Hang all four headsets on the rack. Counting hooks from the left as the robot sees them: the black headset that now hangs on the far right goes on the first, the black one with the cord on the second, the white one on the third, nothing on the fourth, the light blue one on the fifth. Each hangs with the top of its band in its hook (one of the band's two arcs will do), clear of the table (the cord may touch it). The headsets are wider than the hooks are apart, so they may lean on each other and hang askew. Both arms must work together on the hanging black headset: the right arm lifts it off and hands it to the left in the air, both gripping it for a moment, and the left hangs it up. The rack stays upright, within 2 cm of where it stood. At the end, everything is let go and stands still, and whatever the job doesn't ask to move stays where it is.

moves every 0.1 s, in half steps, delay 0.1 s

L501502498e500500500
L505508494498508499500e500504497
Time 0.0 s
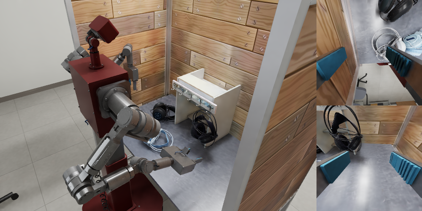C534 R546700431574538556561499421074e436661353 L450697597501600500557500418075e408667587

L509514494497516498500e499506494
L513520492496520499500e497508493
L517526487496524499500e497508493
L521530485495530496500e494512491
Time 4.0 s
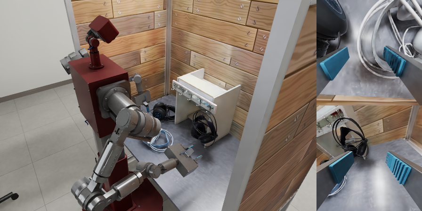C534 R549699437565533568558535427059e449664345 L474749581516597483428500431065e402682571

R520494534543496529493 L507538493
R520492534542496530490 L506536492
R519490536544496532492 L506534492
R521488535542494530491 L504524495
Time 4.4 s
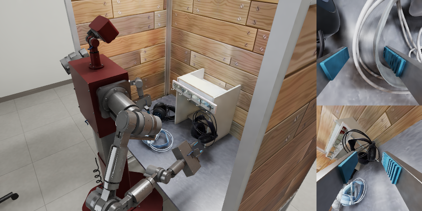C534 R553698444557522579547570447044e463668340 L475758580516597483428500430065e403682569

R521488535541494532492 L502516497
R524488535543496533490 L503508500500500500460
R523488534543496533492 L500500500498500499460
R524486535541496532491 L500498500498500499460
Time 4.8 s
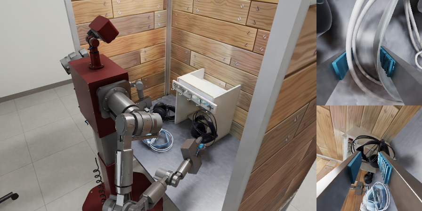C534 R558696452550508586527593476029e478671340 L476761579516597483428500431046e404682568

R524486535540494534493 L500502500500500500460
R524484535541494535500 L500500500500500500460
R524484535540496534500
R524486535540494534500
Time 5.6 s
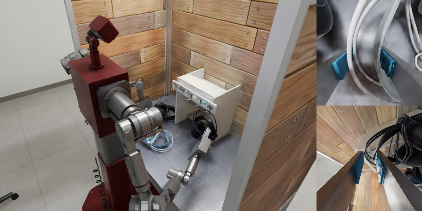C534 R568691466546479586473589536022e498679353 L476761579516597482428500431046e404682568

R520486527532496528500
R519488528519496518500
R518488530507498507500
R512492521
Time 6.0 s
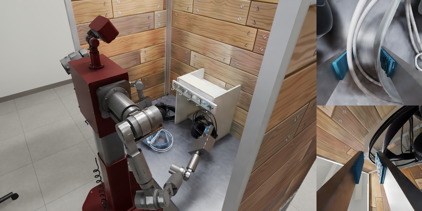C534 R573687472548470583458575552022e502683361 L476761579516597482428500431045e404682568

R508494513
R504498508
hold
hold
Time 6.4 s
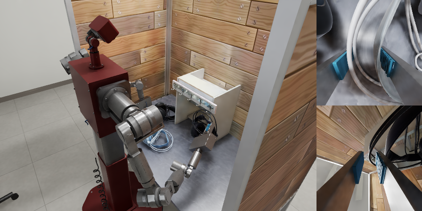C534 R574686474548470582457574552022e503684363 L476761579516597482428500431045e404682568

hold
R507498510 L500486500
R514496522503500500500 L500470500
R518492530 L497446498
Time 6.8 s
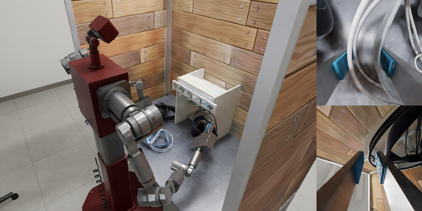C534 R575687476548470582457574552022e504684365 L475759579516597482427500431045e404683568

R520488534 L494426498
R518488530 L500430493500500497490
R516490529 L508440486499500492490
R512492521 L524442470493498483490
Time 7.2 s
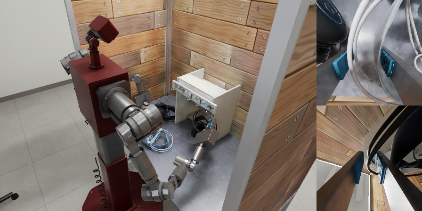C534 R580684483548469582457573553022e507685371 L476742577520596482427502431045e402683568

R506494512 L534440456489496477490
R504498505500500500478 L545436441488496469490
R502500501500500500478 L555432434488496462490
R500500500498502499492 L555432434488496459490
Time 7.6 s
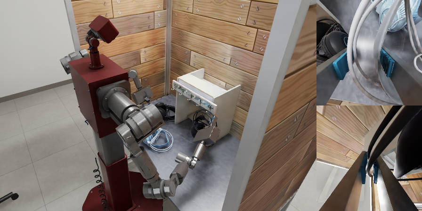C534 R581683485548468582456572554009e508685373 L484730567538589476430511430045e400686564

R500500500498502499492 L557432435491496459490
R498488499498500499492 L557432438494494456490
R497474498 L558432441498494454490
R490470493 L555438444506494455490
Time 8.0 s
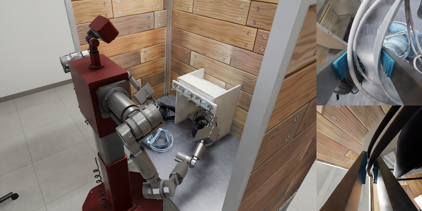C534 R580682486548470582457573552008e507685372 L497715554566571474439530427045e395690551

R487468488 L555442448511492454490
R479480470 L553448454520494455490
R471494454 L551452460528494458490e462506450
R480500439 L550460465536492464490e469502461
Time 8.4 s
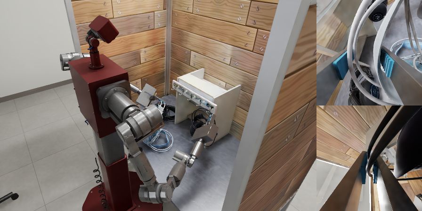C534 R576678481548470583456574552008e504684366 L509703544587546485457559432045e388693534

R494500426 L547466465543494467490
R500498438 L545470468546496474490
R500498456 L544474470547494480490
R498498472 L545472468550494482490
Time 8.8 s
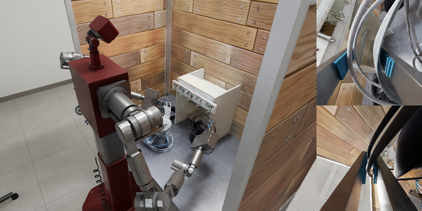C534 R574678467548471583456573552008e501680355 L521696537596527503477589460045e386692521

R500500483 L546472467551494485490e525480444
R500498493 L549474464550496489490e529492487
L549474459555498493490
L550468458559496493490
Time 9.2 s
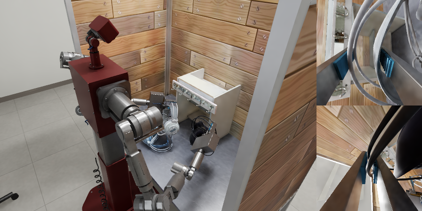C534 R574678465548471583456574551008e501678353 L529692530598517513484598490045e392689514

L551468453561496495490
L547466455554498497490e567494551
L545470458546498498490e572488550
L534474470534498497490
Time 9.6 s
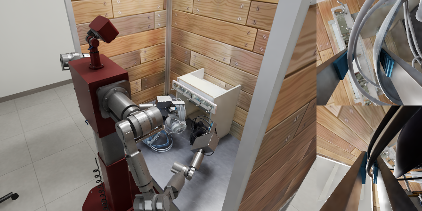C534 R574678465548471583456574552008e501678353 L541686519597507521486593533045e405688522

L521484481523500499490
L512492487513500499490
L509492491507500500490
L504496495
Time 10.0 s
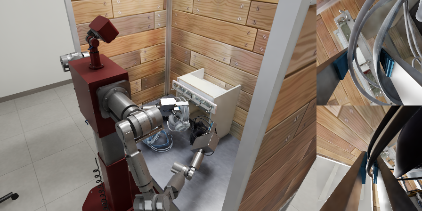C534 R574678465548471583456574552008e501678353 L544684516597505522486589544045e412686526

hold
hold
hold
L515498503500500497490
L527498507499500494490
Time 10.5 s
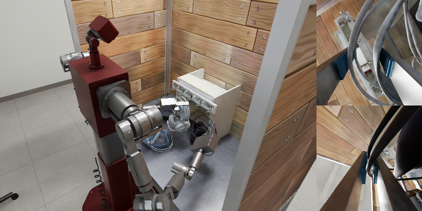C534 R574678465548471583456574552008e501678353 L545684516597504522486589544045e413685527

L531496515
L532498521
L525502516504500495490
L517506510505500494490
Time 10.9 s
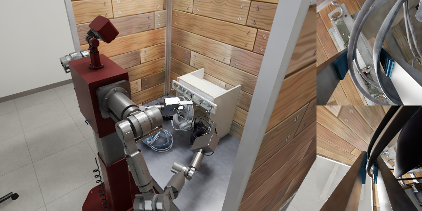C534 R574678465548471583456574552008e501678353 L551684519597502522488589544045e420682532

L510508507507500493490
L504508505509500491490
L503506502506500495490
L502504501505500496490
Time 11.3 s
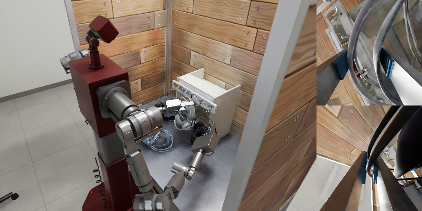C534 R574678465548471583456574552008e501678353 L553686521597496522493588547045e424680535

hold
hold
hold
hold
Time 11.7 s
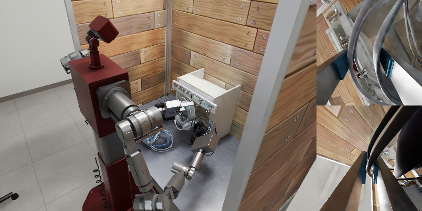C534 R574678465548471583456574552008e501678353 L553686521597494522494587549045e424679536

L502502501500500500530
L500504503500500500530
L499506504500500500520
L500512507
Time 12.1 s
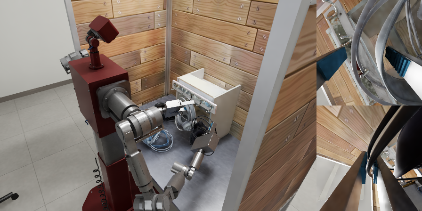C534 R574678465548471583456574552008e501678353 L554686521597493522495587549073e425679536

L499508504
Le494504491
Le494504491
hold
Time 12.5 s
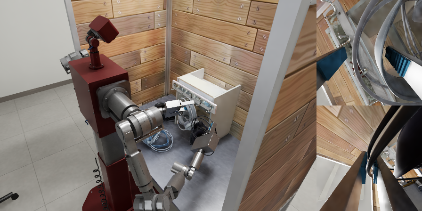C534 R574678465548471583456574552008e501678353 L554686522597493522495586550073e424679536

hold
hold
hold
hold
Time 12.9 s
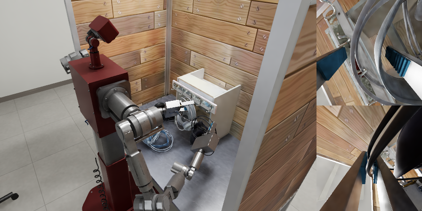C534 R574678465548471583456574552008e501678353 L554687522597493522495587550073e424679535

hold
hold
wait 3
L486502495
L470502493
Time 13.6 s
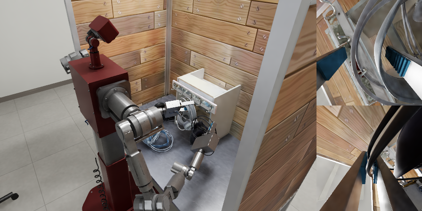C534 R574678465548471583456574552008e501678353 L553686522597493522495587550073e423680535

L454504492
L442506488
L445514495493498503500
L450518504489498505500e439528478
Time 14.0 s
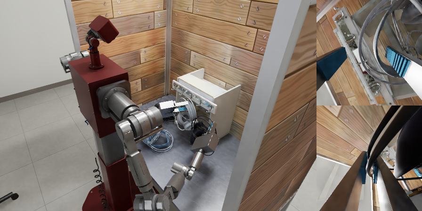C534 R574678465548471583456574552008e501678353 L543687520597493522495587549073e414686534

L455530524480494508500e437524474
L457542543469488512500
L456550554462486515500
L455558562457484516500
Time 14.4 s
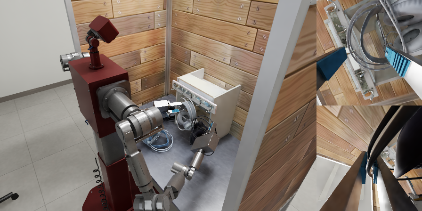C534 R574678465548471583456574552008e501678353 L533694526596504528487594532073e402690530

L460560565458482517500
L463562565457480518500e478504499
L467562565457480518500e492504514
L473560564458480517500
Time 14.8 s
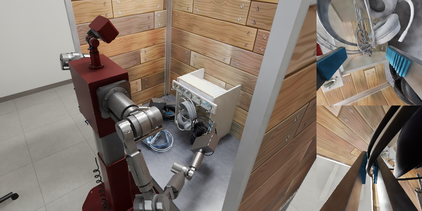C534 R574678465548471583456574552008e501678353 L525708540589528536471596498073e394692527

L476556564458480517500
L477554565457480518500e519500538
L477550562456480520500e528498560
L479546564458480521500
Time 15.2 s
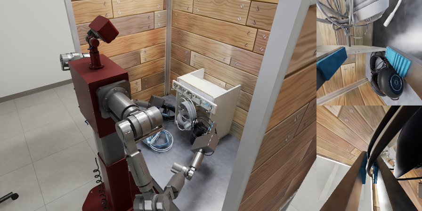C534 R574678465548471583456574552008e501678353 L519720554578551536462584463073e397692532

L478540561458480524500
L476532557457480526500e546484566
L477522552457480526500e549476580
L475518551458484527500
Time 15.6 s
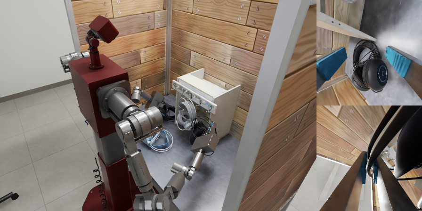C534 R574678465548471583456574552008e501678353 L514728567561575526456559432073e406689543

L472508546457484528500
L468502541458484531500
L467492538461486531500e556442580
L467486535462486532500e552432585
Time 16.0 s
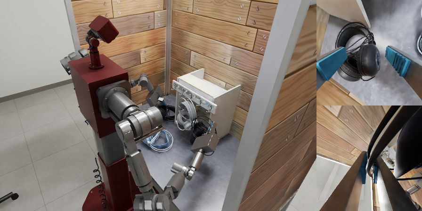C534 R574678465548471583456574552008e501678353 L506731576539592505456523413073e418680556

L469488532470488528500
L479488522476492522500
L490504510485496514500
L499516502493496507500
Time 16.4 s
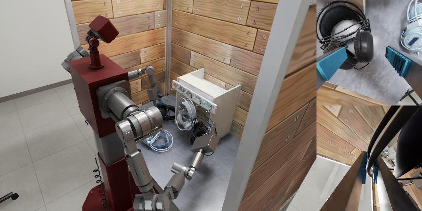C534 R574678465548471583456574552008e501678353 L501729582521597487461496408073e426668568

L498520499
L501514498e495498511
L503506500e493500513
hold
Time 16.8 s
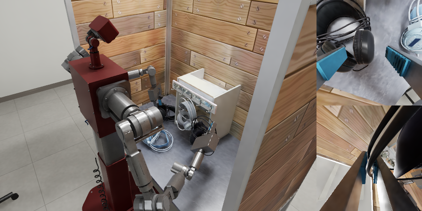C534 R574678465548471583456574552008e501678353 L501733581519597485462493408073e427666569

hold
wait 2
L504516498
L508532499501500498500
L510538497
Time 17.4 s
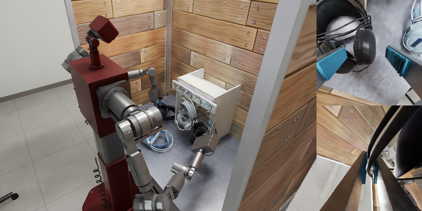C534 R574678465548471583456574552008e501678353 L502735582519597485463493407073e428666570

L511540495
L509540494
L507538493
L505528496
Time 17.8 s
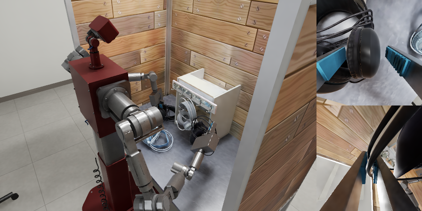C534 R574678465548471583456574552008e501678353 L503744580519597485463493407073e429666568

L504518498
L504506498500500500460e500494510
L501500498500500500460e496498512
L499500502500500500460
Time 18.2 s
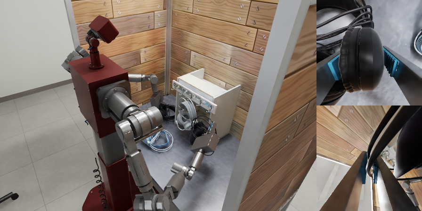C534 R574678465548471583456574552008e501678353 L504747579519597485463493407052e430665569

L500500500500500500460
L500500500500500500460
L502500501500500500460
hold
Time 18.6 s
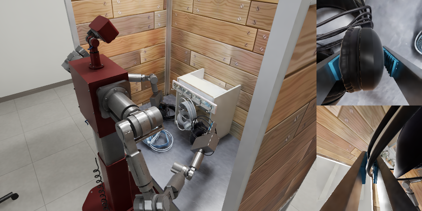C534 R574678465548471583456574552008e501678353 L504747580519597485463493407052e430664569

hold
hold
hold
L496486499
L491472499
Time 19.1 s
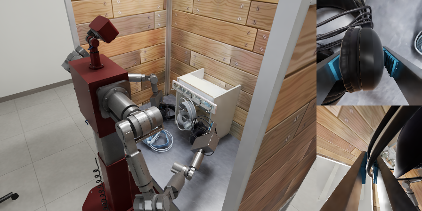C534 R574678465548471583456574552008e501678353 L504747580519597485463493407052e429665569

L482452494
L475436494
L475442494501498496490
L473456493502496494490
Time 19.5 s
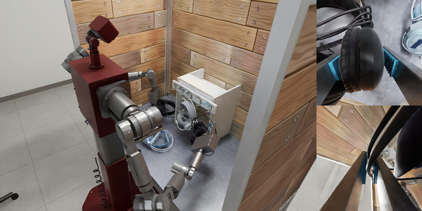C534 R574678465548471583456574552008e501678353 L501735579521597485463494407052e424669570

L479474492501492486490
L483490493500488480490e434550492
L479500488501482468490e407566472
L479504485500478458490
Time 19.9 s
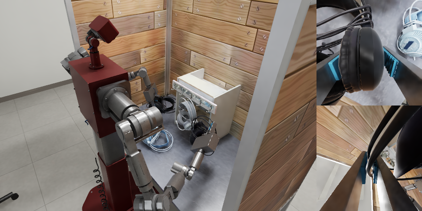C534 R574678465548471583456574552008e501678353 L497730577535593488470499405052e412678567

L476504472503478455490
L476500465504478454490
L476492455507480453490
L474488447508484454490
